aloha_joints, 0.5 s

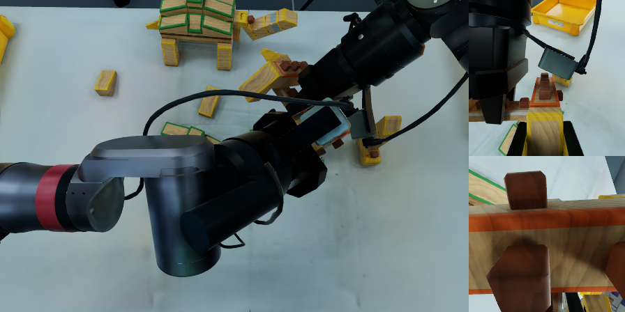R joints -63 -41 29 -65 -91 88 83, 385 -116 161, -25 58 -77, -40 67 63, 32. L joints -59 35 -66 -121 10 56 50, 302 -114 204, 45 -67 -59, -85 -53 -4, 31. Camera 154 0 623, 29 0 -96, 2 -100 1
[-1.025, 0.608, -1.152, -2.114, 0.171, 0.978, 0.869, 0.65, -1.095, -0.710, 0.509, -1.135, -1.581, 1.535, 1.450, 0.67]

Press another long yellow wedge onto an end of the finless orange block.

[-1.032, 0.599, -1.147, -2.088, 0.164, 0.975, 0.869, 0.00, -1.095, -0.708, 0.506, -1.132, -1.582, 1.537, 1.447, 0.00]
